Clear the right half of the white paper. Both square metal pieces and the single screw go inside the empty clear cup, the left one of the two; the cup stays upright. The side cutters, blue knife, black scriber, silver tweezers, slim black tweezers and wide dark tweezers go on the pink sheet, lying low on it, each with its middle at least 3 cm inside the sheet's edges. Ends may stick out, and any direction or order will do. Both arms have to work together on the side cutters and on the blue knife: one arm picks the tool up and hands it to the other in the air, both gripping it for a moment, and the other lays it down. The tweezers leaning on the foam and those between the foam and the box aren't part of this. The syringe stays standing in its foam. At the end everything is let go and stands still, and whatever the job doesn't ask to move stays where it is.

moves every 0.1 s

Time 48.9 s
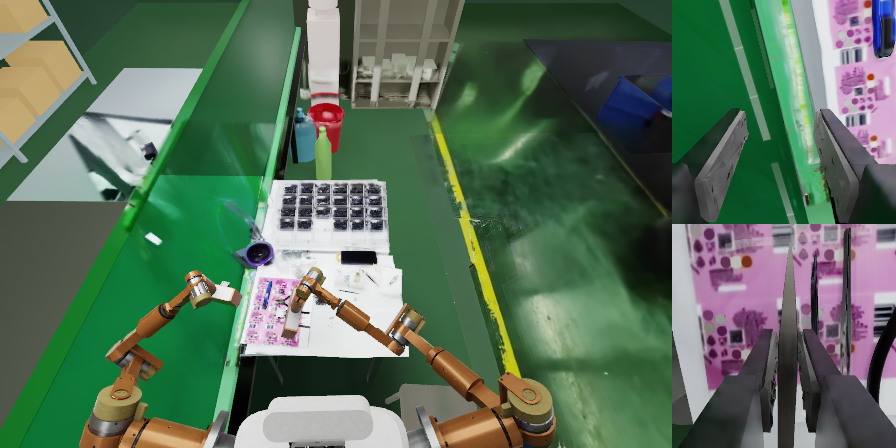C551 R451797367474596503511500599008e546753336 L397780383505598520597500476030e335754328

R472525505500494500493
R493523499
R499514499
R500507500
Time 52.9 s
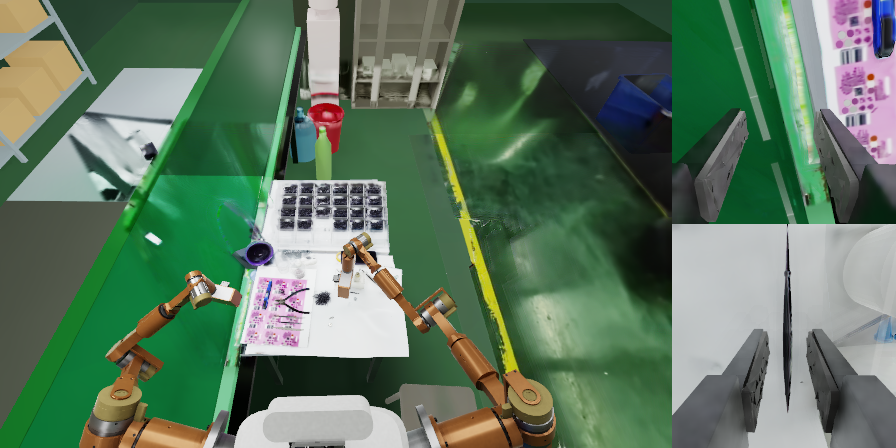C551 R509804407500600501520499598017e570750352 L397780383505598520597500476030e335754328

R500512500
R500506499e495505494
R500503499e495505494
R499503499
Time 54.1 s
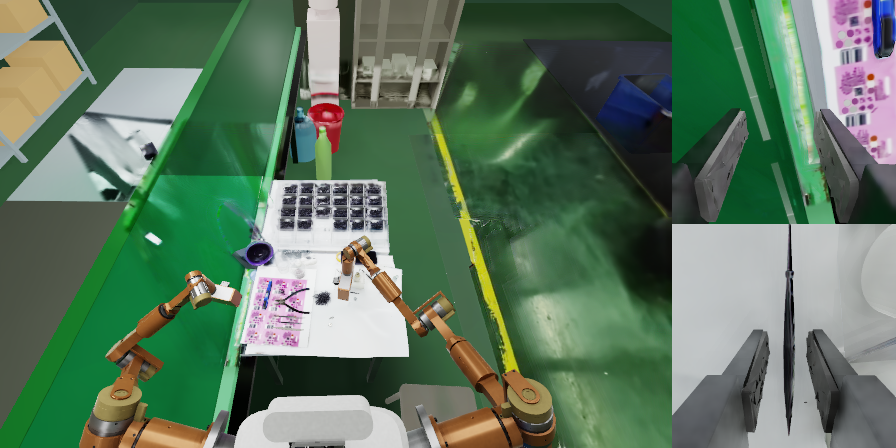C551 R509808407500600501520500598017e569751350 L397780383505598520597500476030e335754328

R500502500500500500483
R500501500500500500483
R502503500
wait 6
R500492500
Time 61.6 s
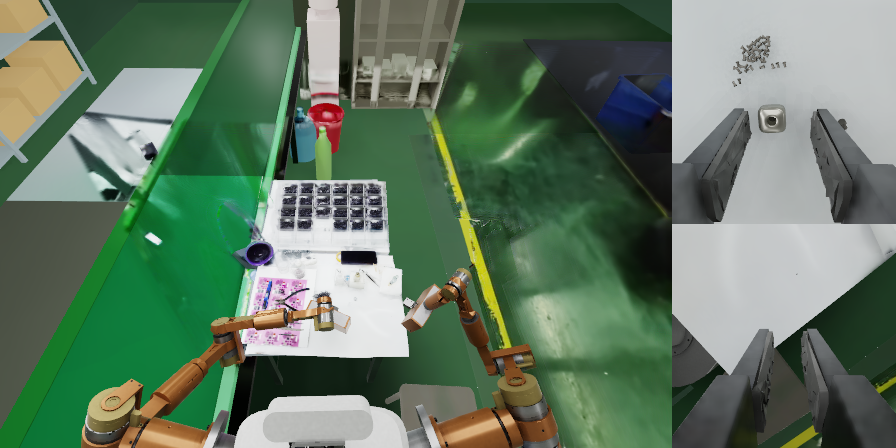C551 R564780367479596517564500577012e627770323 L493807370506599513590500457027e408752344

L499505501
L500503501
L500503500
L500502500e498492507
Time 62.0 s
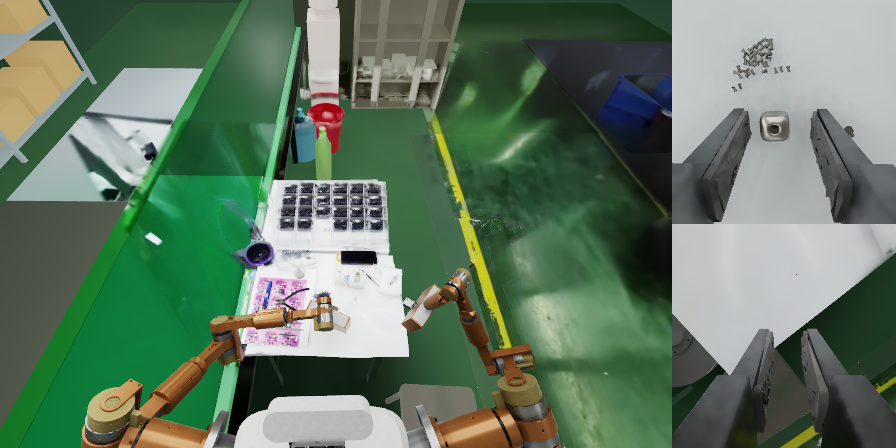C551 R564780367479596517564500577012e627770323 L493807371506599513590500457027e407751345

L500502500e498490509
hold
hold
hold
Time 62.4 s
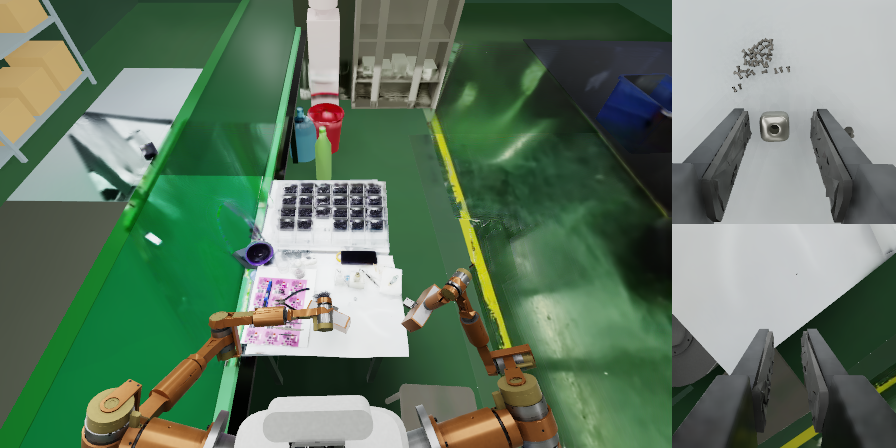C551 R564780367479596517564500577012e627770323 L493807371506599513591500458027e406748348

hold
L500500500
L500499500
L500499500500500500472
L500500500500500500472e500495504
L500500500500500500489e500495504
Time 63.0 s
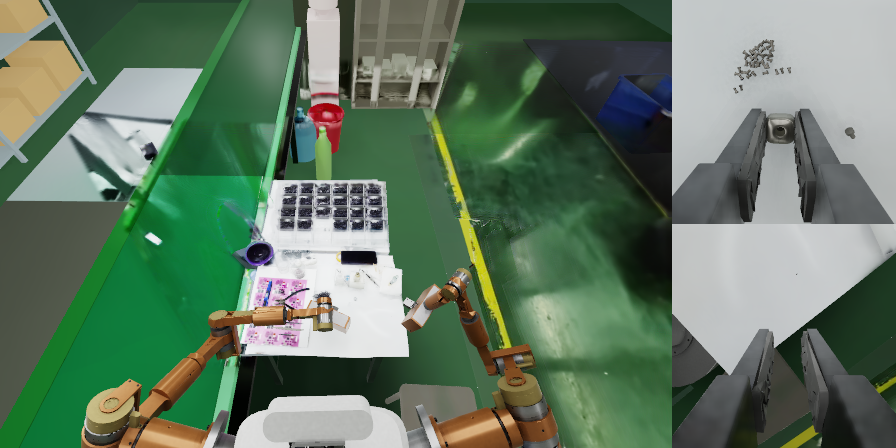C551 R564780368479596517564500577012e627770323 L493807371506599513590500457011e406748348

L500500501500500500489
L500500500500500500489
hold
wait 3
L500491500
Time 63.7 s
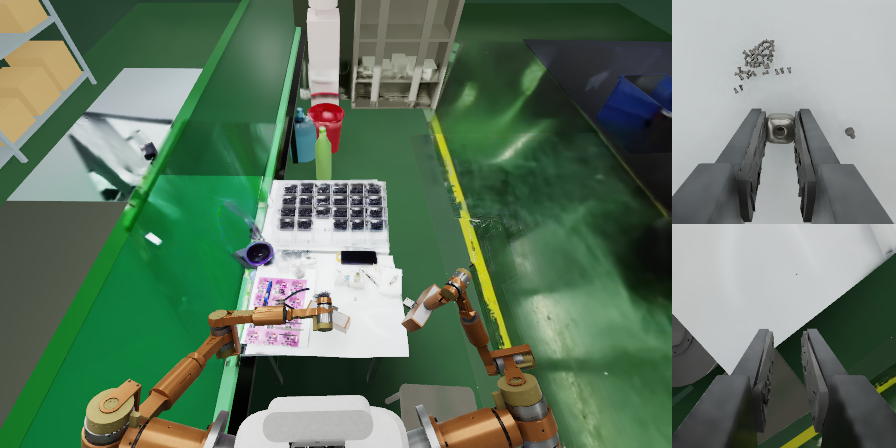C551 R564780368479596517564500577012e627770323 L493807371506599513590500457011e406747349

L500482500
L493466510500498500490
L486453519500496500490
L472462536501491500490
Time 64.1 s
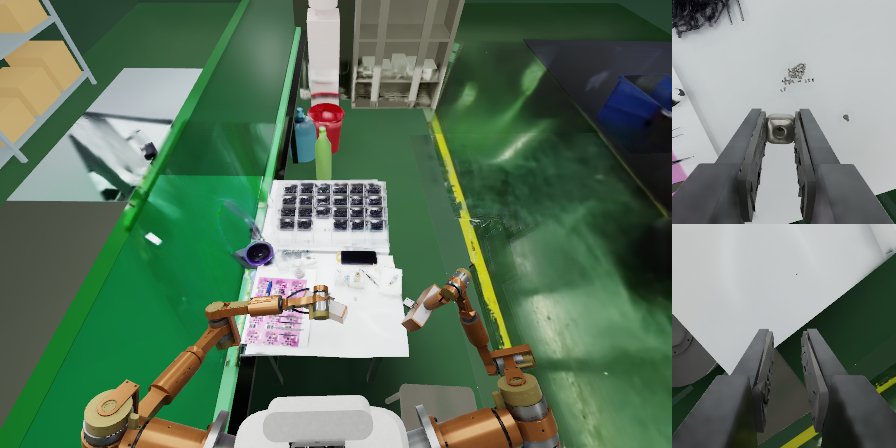C551 R564780367479596517564500577012e627770323 L488793377506599513592500462011e403741353

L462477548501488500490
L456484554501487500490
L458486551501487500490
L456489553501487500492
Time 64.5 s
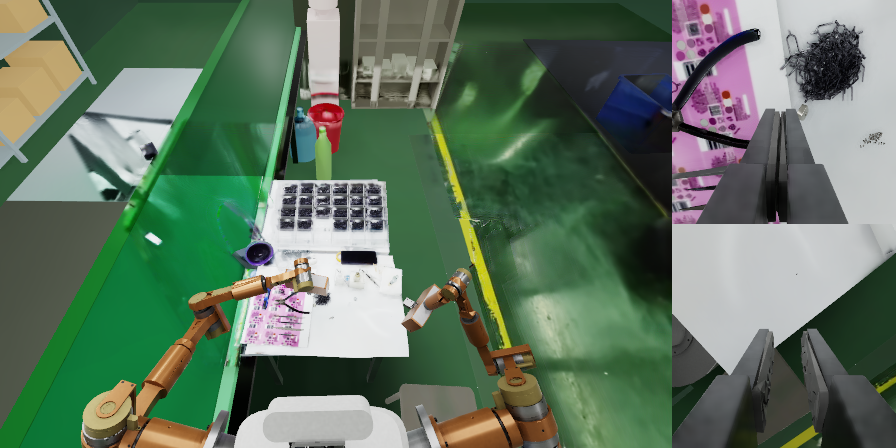C551 R564780367479596517564500577012e627770323 L470786398503599515598500480000e392736359

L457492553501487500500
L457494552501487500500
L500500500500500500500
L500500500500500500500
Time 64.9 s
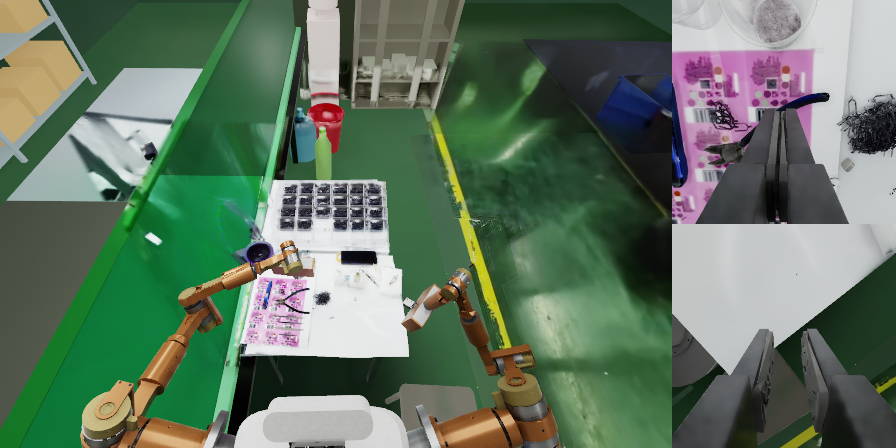C551 R564780367479596517564500577012e627770323 L460785410501599516600500490000e386732361

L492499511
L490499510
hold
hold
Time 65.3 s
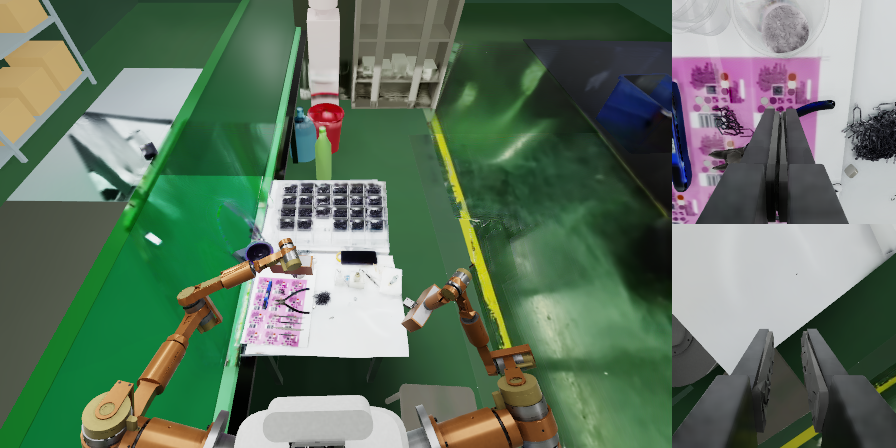C551 R564780368479596517564500577012e627770323 L457784413501599516600500493000e386732361

hold
L506502493499505500500
L511505485497511500500
L524510469494522501500
L533515456492531503500
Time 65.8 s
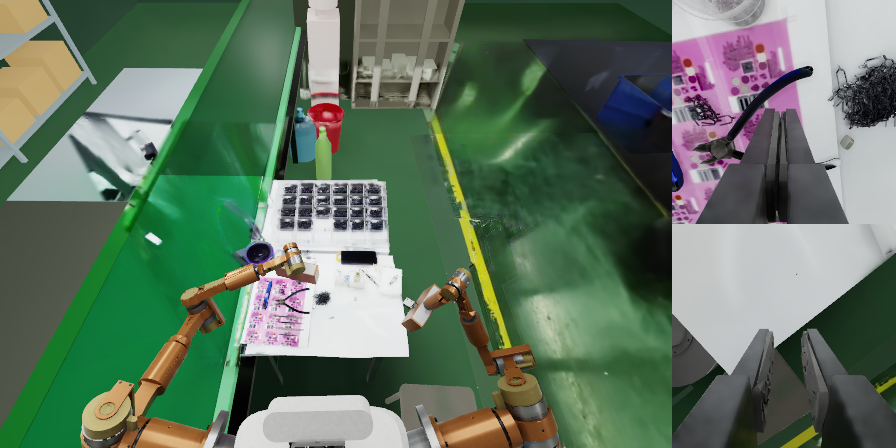C551 R564780368479596517564500577012e627770323 L465788404503600509595501469000e389733360

L535520454492532504518
L533523457493531504518
L520523474496518502507e521511491
L508522490499506501500e509513491
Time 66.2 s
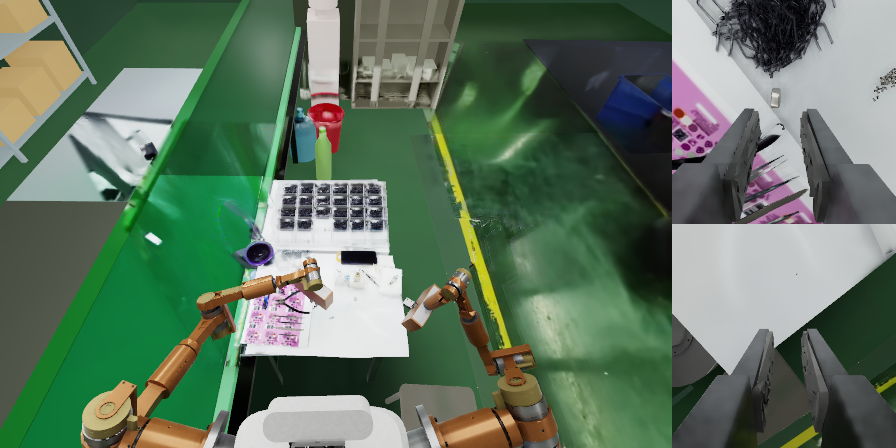C551 R564780368479596517564500577012e627770323 L477797389500600501578500437017e399736358

L502513497
L500503500
hold
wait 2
L500506500500502500500
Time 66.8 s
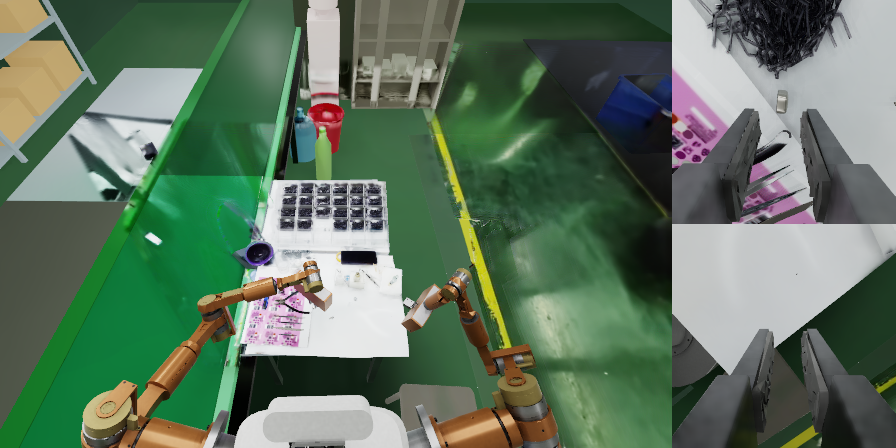C551 R564780368479596517564500577012e627770323 L476799389499600500577501436017e400738357

L500513500500504500500
L500516500500504500500
L499517500500504500500
L500511500
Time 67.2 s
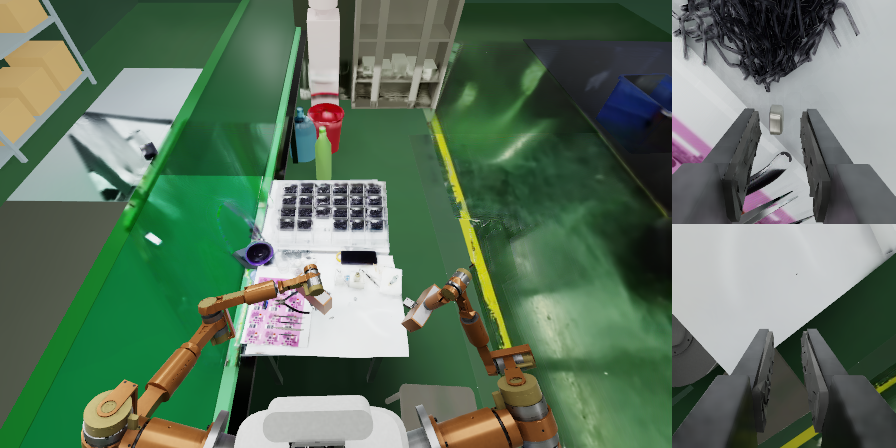C551 R564780368479596517564500577012e627770323 L476805389500600500573500432017e400739355

L500506499
L500504499
L500503500
L500502500500500500482
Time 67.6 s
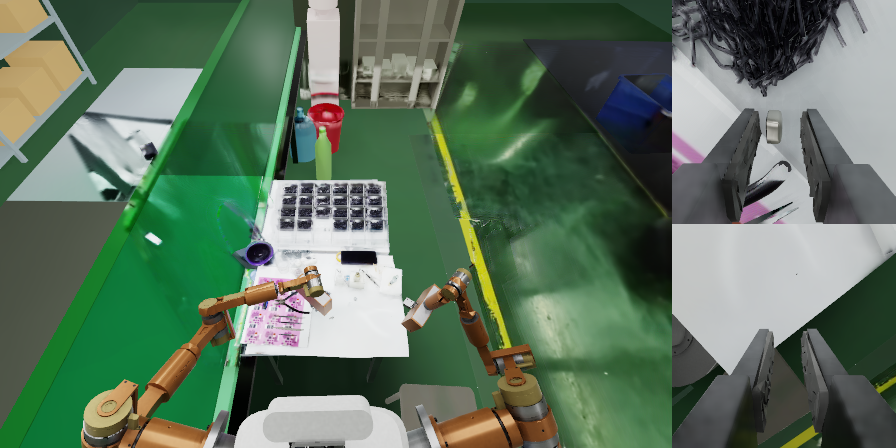C551 R564780368479596517564500577012e627770323 L477807389500600501573500432011e400740355

L500500500500500500482e499496503
L500500500500500500495e499496503
L501500500500500500495
L499500500500500500495
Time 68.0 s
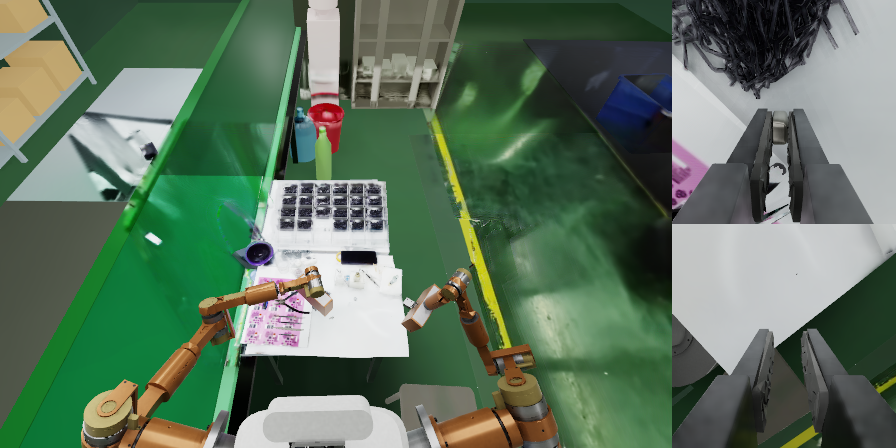C551 R564780368479596517564500577012e627770323 L477807388500600501572500431005e400739355

hold
hold
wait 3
L500493500
L500485500
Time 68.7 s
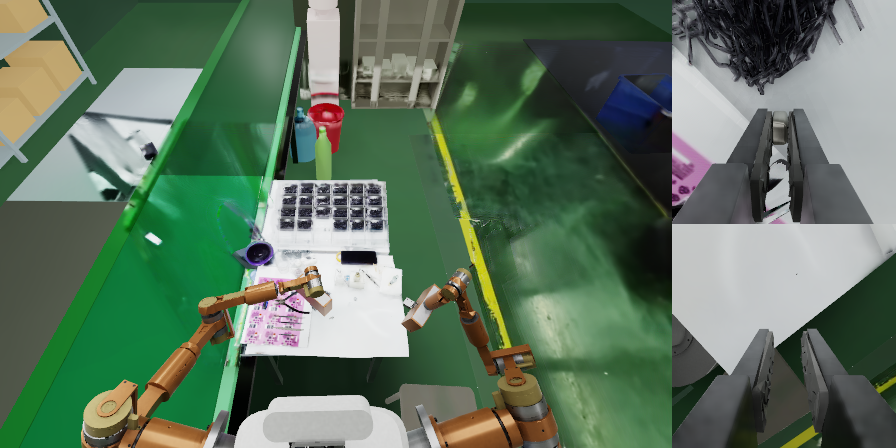C551 R564780367479596517564500577012e627770323 L477807388500600500573501431005e400739356

L495469507500496500495
L491456512501493499495
L479461528503486498495
L469471541504479497495
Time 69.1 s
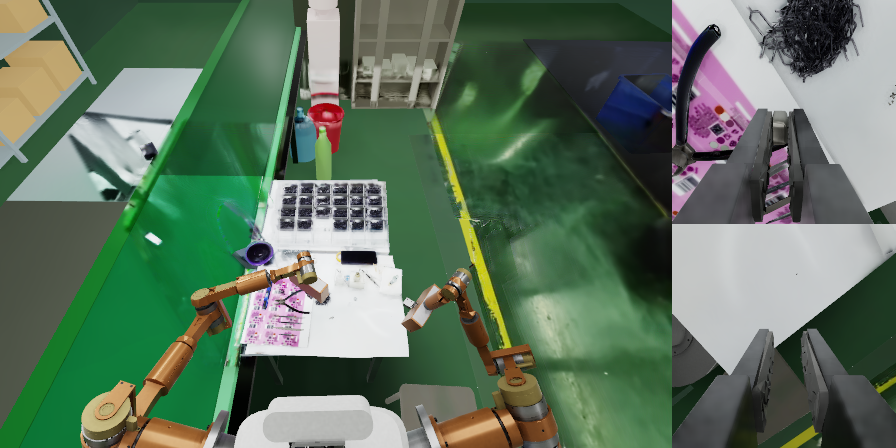C551 R564780367479596517564500577012e627770323 L471790396502600503583500444005e394733360

L463480548504475497495
L462486549505474498495e480498502
L462490548505474499495e485500501
L461493548505474498495
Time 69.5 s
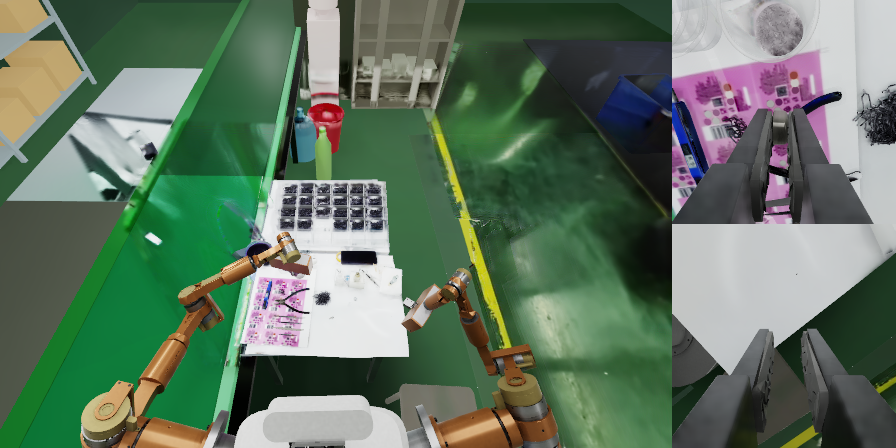C551 R564780367479596517564500577012e627770323 L454784417502599511598500480005e386731362

L463497546505476499495
L467499542505479500495
L477500530503485500495
L486500517502491500495
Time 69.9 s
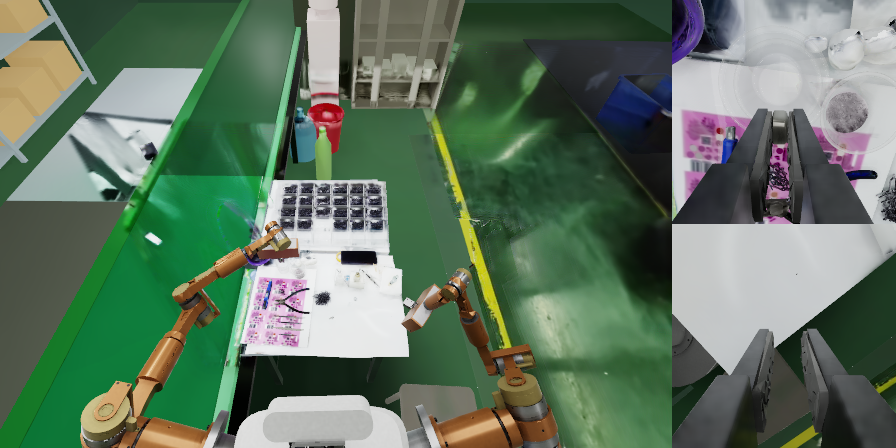C551 R564780367479596517564500577012e627770323 L441785432498599517600501508005e383728362

L493500508501496500495
L499500502
hold
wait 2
L501508500
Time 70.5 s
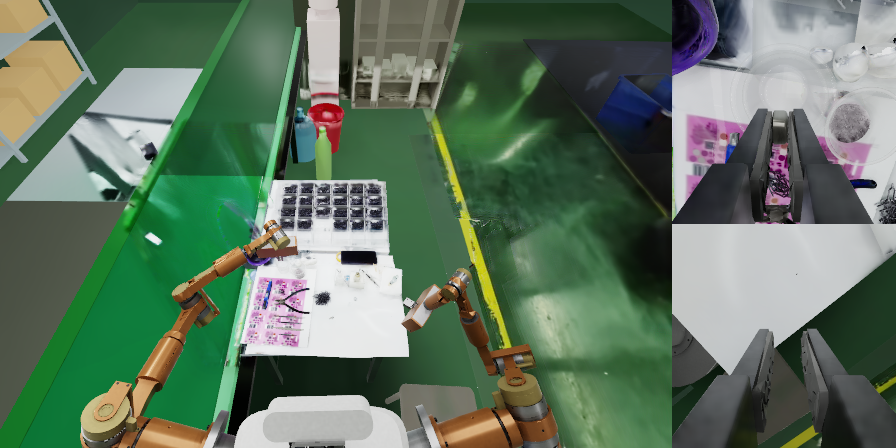C551 R564780367479596517564500577012e627770323 L441785433498598518599500510005e383728362

L503517499498500500495
L501528502
L500536504
L500532503
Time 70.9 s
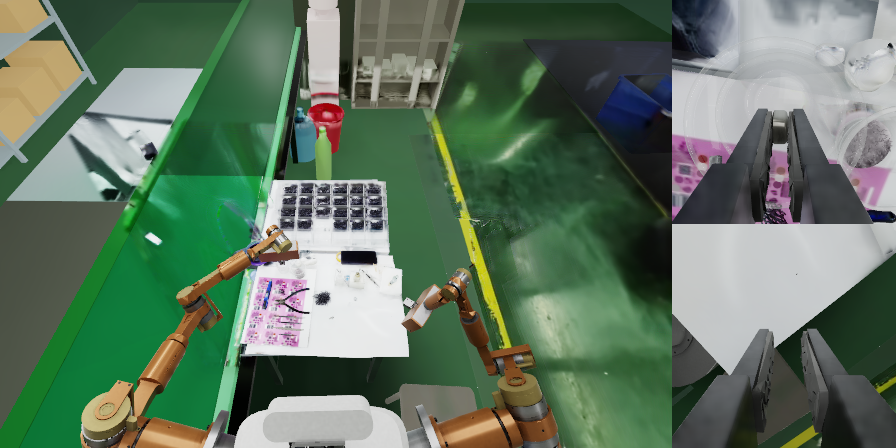C551 R564780367479596517564500577012e627770323 L441796434498599516599500511005e386731361

L500523502
L500511501
L501503500
hold
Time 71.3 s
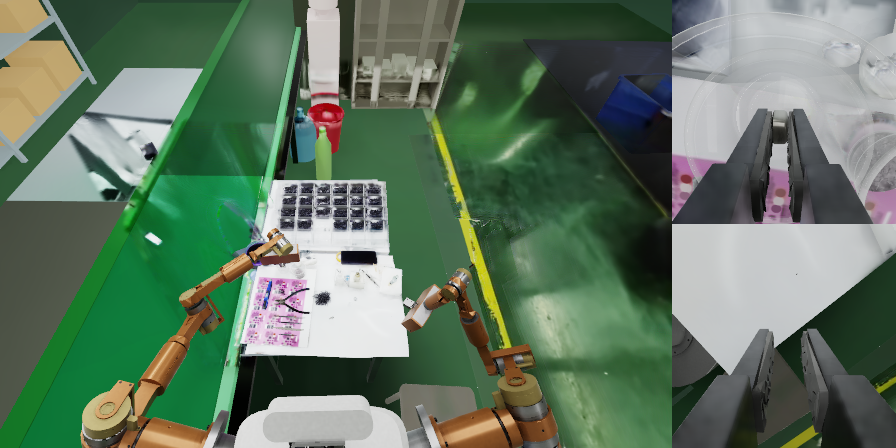C551 R564780367479596517564500577012e627770323 L441801435498599515599500511005e387733360

hold
hold
hold
L500500500500500500514
L500500500500500500506
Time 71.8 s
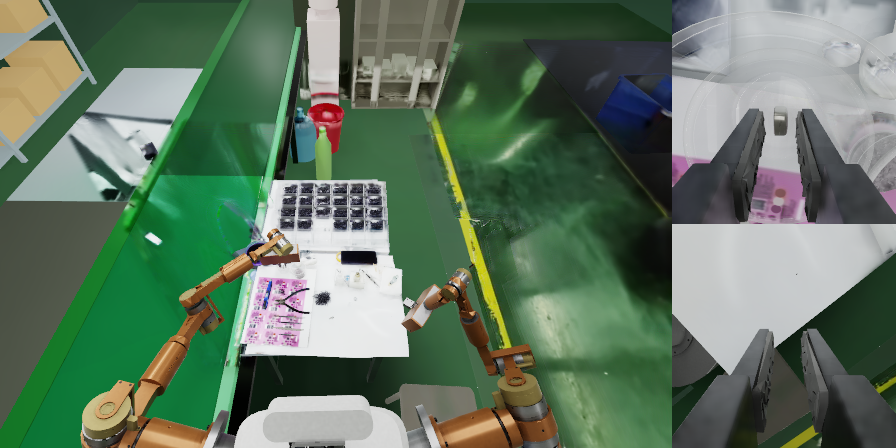C551 R564780367479596517564500577012e627770323 L441801435498599515599500511013e387733360

hold
hold
hold
hold
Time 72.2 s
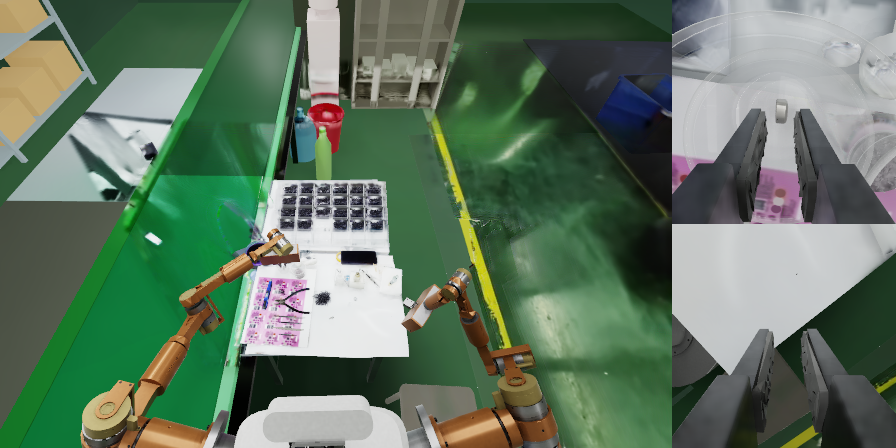C551 R564780367479596517564500577012e627770323 L441801435498599515599500511011e387733360

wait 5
L500492499
L500484498
L500468495
L500453493
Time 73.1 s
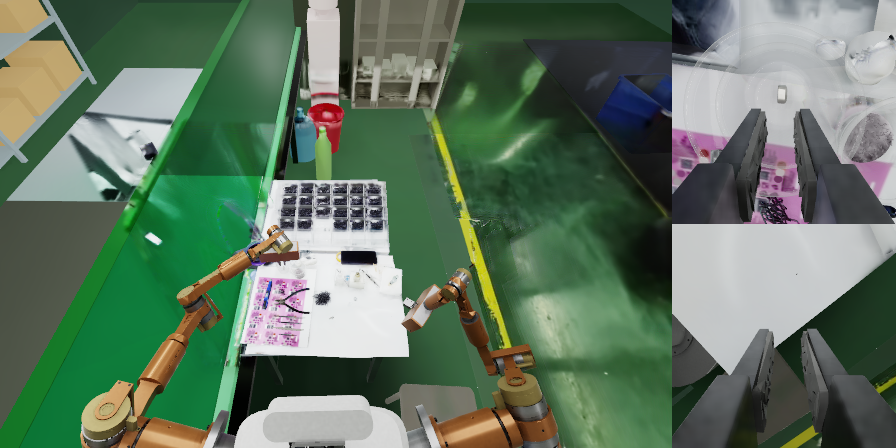C551 R564780367479596517564500577012e627770323 L441791433497599515599501510011e386731361

L518459486502504500500
L536473478504508500500
L549489473505510500515e522511494
L554500472506511500515e528516491
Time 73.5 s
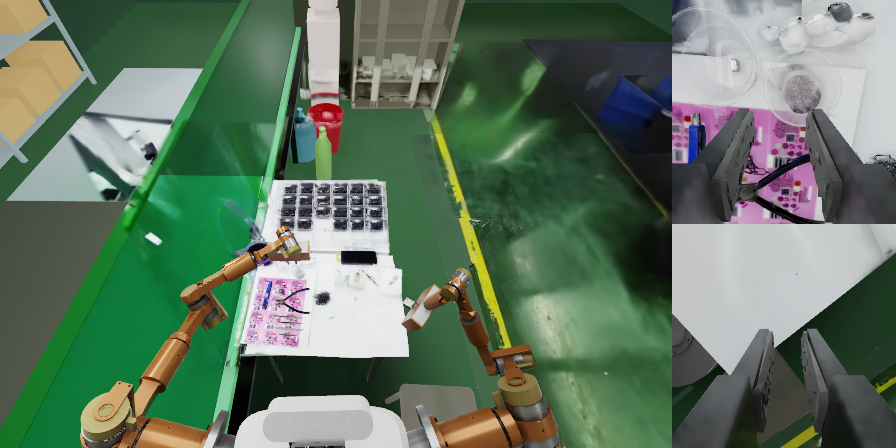C551 R564780367479596517564500577012e627770323 L457781425500598522600500499024e390730362

L557503471506512499500
L555503471506512499500
L555503471506511499500
L555503471506511499500
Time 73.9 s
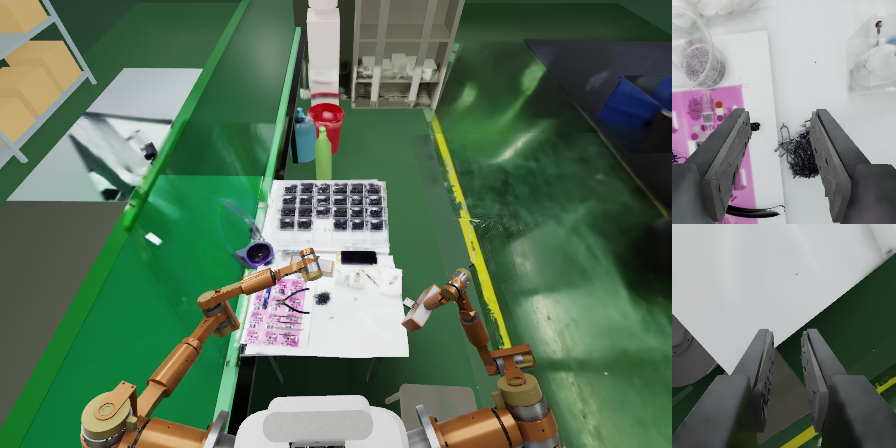C551 R564780367479596517564500577012e627770323 L481783413505595530598501481026e402734358

L555503471506512498500
L557503471506512498500
L555506472505511498500
L556509471505512498500
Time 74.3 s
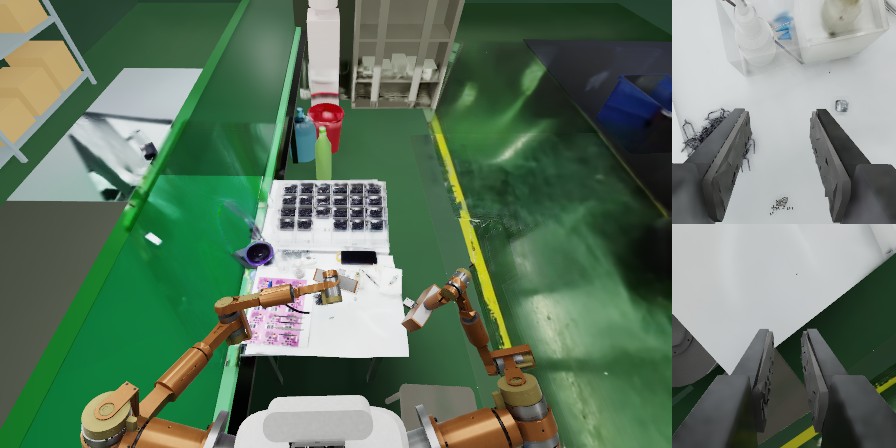C551 R564780367479596517564500577012e627770323 L505785401514592536593500464026e415736353

L544523479504509499500
L532537488502505499500
L518531494e510501494
L508521498e504496501
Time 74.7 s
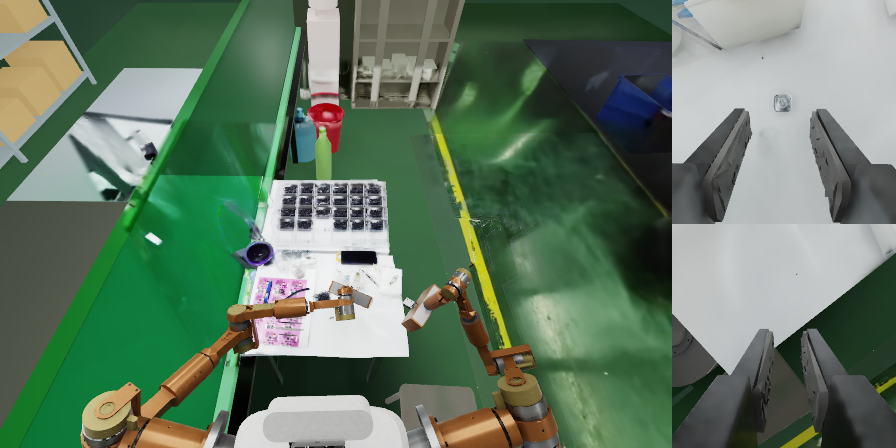C551 R564780367479596517564500577012e627770323 L518797396518591538590500457026e423738349

L503508502
L500503501
hold
hold
L500507504
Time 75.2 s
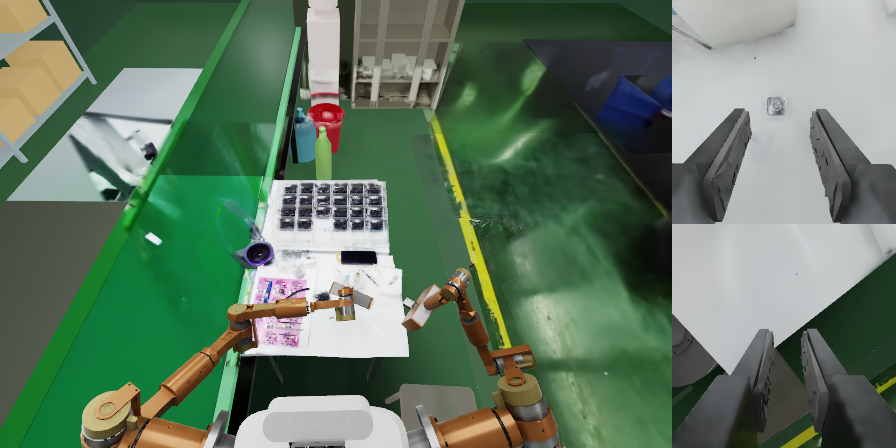C551 R564780367479596517564500577012e627770323 L518799396518591538590500457026e423738349

L501514509
L502517509
L504517508e505495501
L503512504e503492504
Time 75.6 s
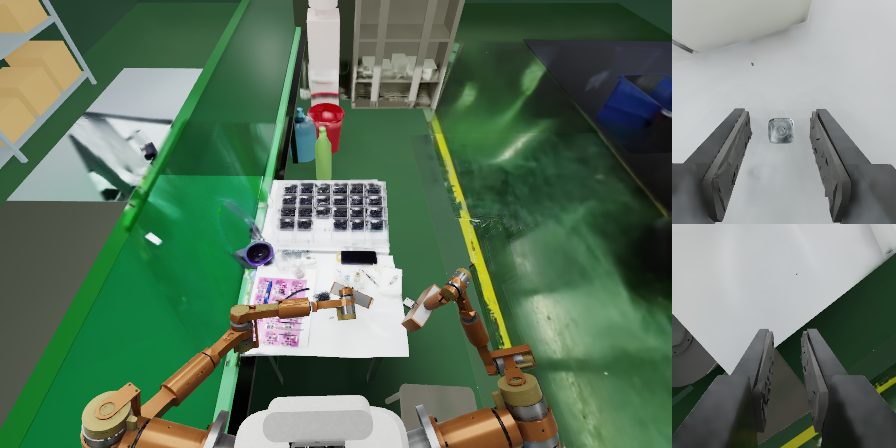C551 R564780367479596517564500577012e627770323 L519806400518591538590500457026e425737349

L500506501
L500503500
L499503500
L500502500500500500473e499494504
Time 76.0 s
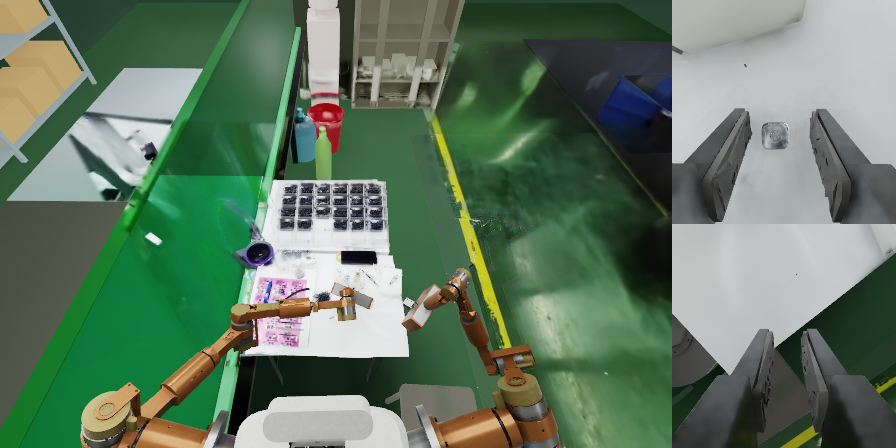C551 R564780367479596517564500577012e627770323 L520807400518591538590500457019e425736349

L500501500500500500473e499493505
L500499501501500500489
L500500500500500500489
L500500500500500500489
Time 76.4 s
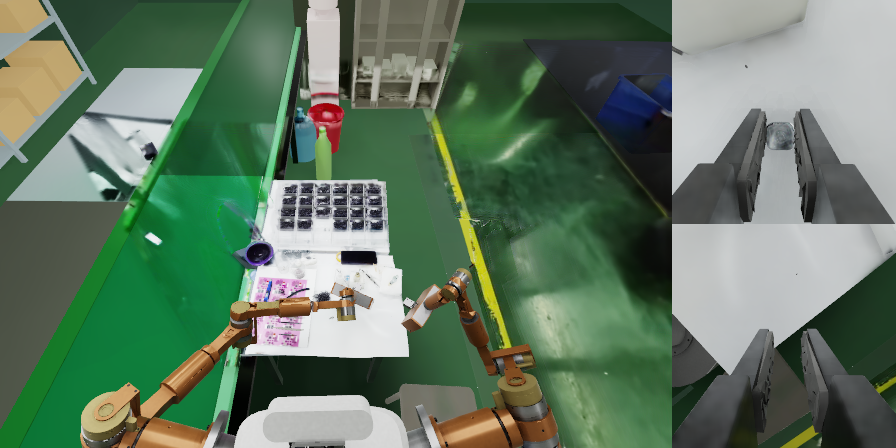C551 R564780367479596517564500577012e627770323 L519807400518591538590500457011e425735350

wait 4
L500493500
L500485500
L493469504499499500490
L486457507499497501490
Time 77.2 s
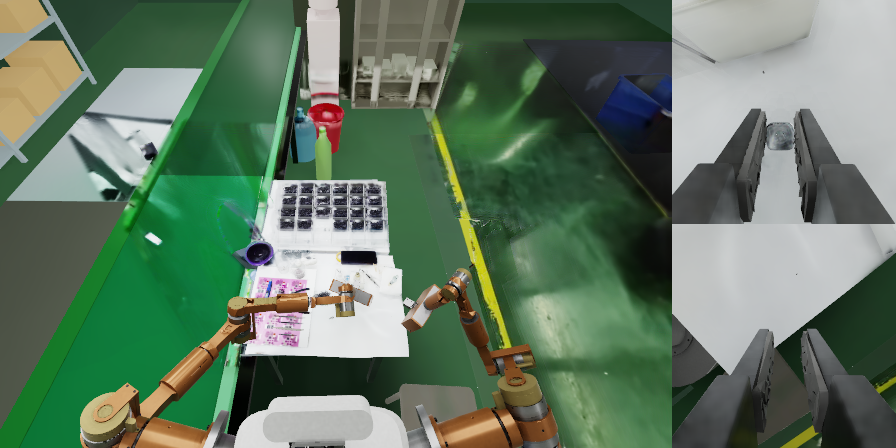C551 R564780367479596517564500577012e627770323 L517798401517591538591500458011e422731353

L468464515498493501490e478478521
L452475522496490501490e467484521
L446483525495489502490
L444487526494489502490
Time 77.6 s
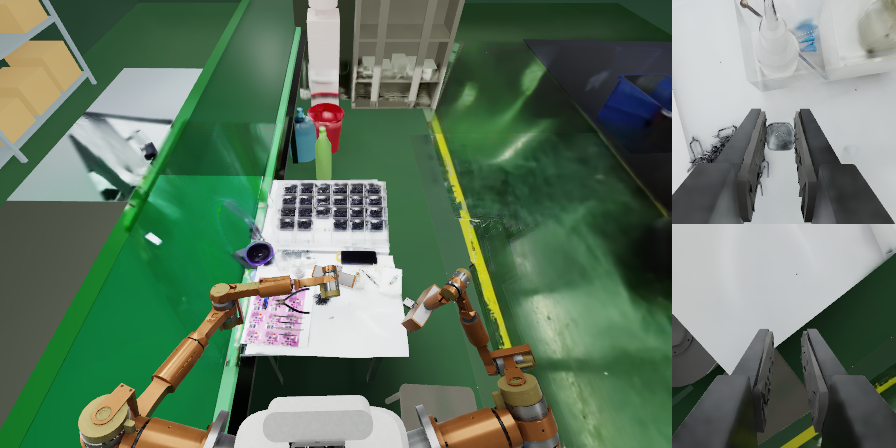C551 R564780367479596517564500577012e627770323 L500789408510593535595501470011e411725360

L444490526494489502490
L442491526495488502490
L442493525495488501490
L442495525494489501490e469504503
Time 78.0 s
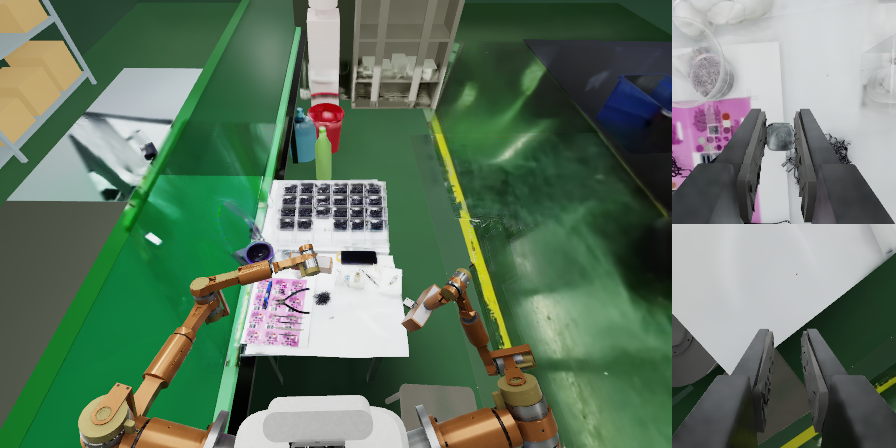C551 R564780367479596517564500577012e627770323 L473784419503596527599500488011e395723364

L442498525494489501490e472506501
L444500524494488500490
L446500523495489500490
L450500522495490500490
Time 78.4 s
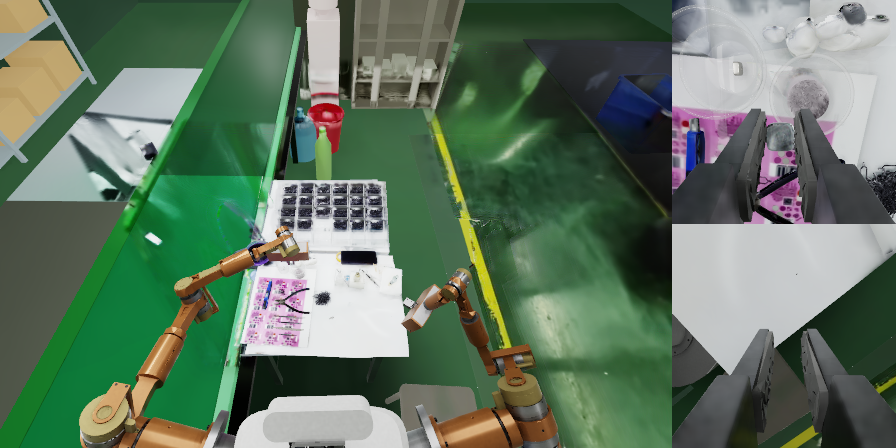C551 R564780367479596517564500577012e627770323 L450784429499598519600500505011e385723365

L466501515496493500490
L478501510498496500490e493503499
L490500504e497504498
hold
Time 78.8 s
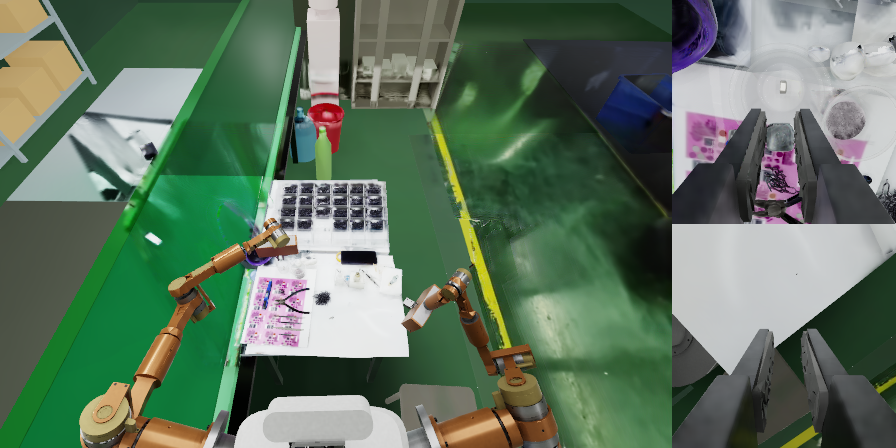C551 R564780367479596517564500577012e627770323 L441784433498599516599500510011e381723364

hold
hold
L501509500
L501517500
L500529502
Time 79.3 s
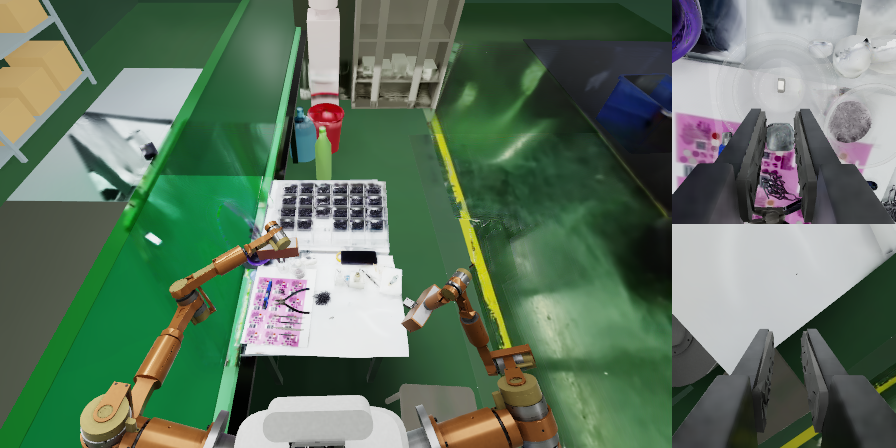C551 R564780367479596517564500577012e627770323 L441787432498599516599500510011e382725364

L500536504
L500531503
L500522503
L500511501
